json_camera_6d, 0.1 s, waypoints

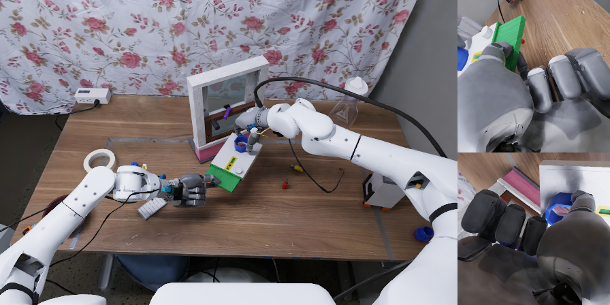R 58 -31 971, 5 63 78, 32 73 -61, 45, tips -43 -141 234, -40 -198 236, -13 -144 135, 8 -147 132, 29 -154 129. L -31 93 920, 100 -1 0, 1 59 81, 7, tips -54 157 221, -55 171 221, -25 147 126, -5 153 128, 13 161 121. Camera 968, 2 -59 -81
{"right": {"position": [0.058, -0.031, 0.971], "rotation": [0.945, -0.280, 0.167, 0.323, 0.727, -0.606], "gripper": 0.045, "thumb": [-0.043, -0.141, 0.234], "index": [-0.040, -0.198, 0.236], "middle": [-0.013, -0.144, 0.135], "ring": [0.008, -0.147, 0.132], "little": [0.029, -0.154, 0.129]}, "left": {"position": [-0.031, 0.093, 0.920], "rotation": [0.013, 0.810, -0.586, 0.006, 0.586, 0.810], "gripper": 0.007, "thumb": [-0.054, 0.157, 0.221], "index": [-0.055, 0.171, 0.221], "middle": [-0.025, 0.147, 0.126], "ring": [-0.005, 0.153, 0.128], "little": [0.013, 0.161, 0.121]}}

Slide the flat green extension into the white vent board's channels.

{"right": {"position": [0.058, -0.030, 0.971], "rotation": [0.945, -0.282, 0.165, 0.322, 0.726, -0.608], "gripper": 0.000, "thumb": [-0.043, -0.140, 0.235], "index": [-0.040, -0.198, 0.236], "middle": [-0.013, -0.144, 0.134], "ring": [0.008, -0.147, 0.132], "little": [0.029, -0.154, 0.129]}, "left": {"position": [-0.028, 0.088, 0.922], "rotation": [0.016, 0.813, -0.582, 0.003, 0.582, 0.813], "gripper": 0.000, "thumb": [-0.054, 0.156, 0.221], "index": [-0.055, 0.171, 0.221], "middle": [-0.025, 0.147, 0.126], "ring": [-0.005, 0.153, 0.128], "little": [0.013, 0.161, 0.121]}}
